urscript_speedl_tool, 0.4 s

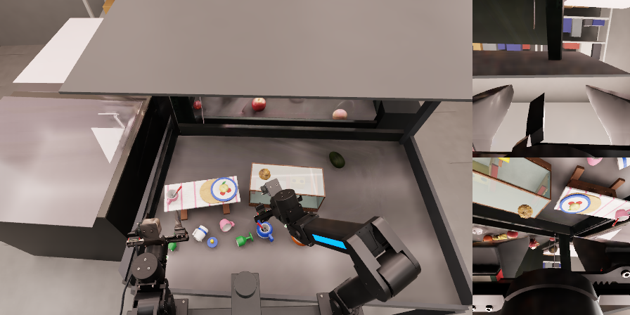R 96 873 419, -30 68 67, -91 1 -41, 64. L -239 764 322, -8 11 99, -100 3 -8, 84. Camera 1219, -2 82 57, 100 2 0

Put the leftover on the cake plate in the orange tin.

speedl(in_tool([-0.006, 0.059, 0.122, -0.08, 0.24, -0.08]), a=5) # right
rq_move(60) # right
speedl(in_tool([0.000, 0.000, 0.000, 0.00, 0.00, 0.00]), a=5) # left
rq_move(0) # left
